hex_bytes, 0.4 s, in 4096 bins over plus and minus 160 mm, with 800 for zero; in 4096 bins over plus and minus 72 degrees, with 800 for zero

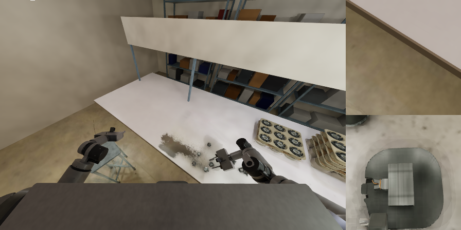R 331 864 259, -68 73 -7, -9 1 100, 56. L -421 646 429, 1 66 75, 100 -1 -1, 78. Base. Camera 890, 0 72 69, 100 -1 0

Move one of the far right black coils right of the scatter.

80C81C7247FC7FD7FB497800800800800800800044800800800
